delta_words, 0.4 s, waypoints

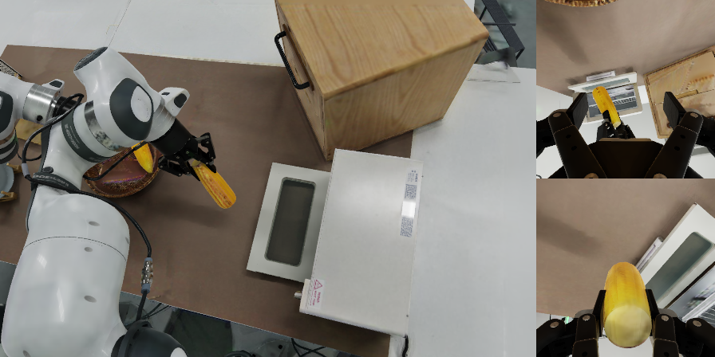R -283 727 312, 27 93 -25, 93 -19 32, 39. L -505 722 433, 77 63 -13, 32 -19 93, 84. Camera 925, -16 92 36, 98 18 0

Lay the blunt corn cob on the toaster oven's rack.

R right 39 down 25 near 27 tipnear 20 ccw 18 tipright 15 close 39 L left 47 down 17 away 46 tipaway 11 cw 10 tipleft 19 open 1
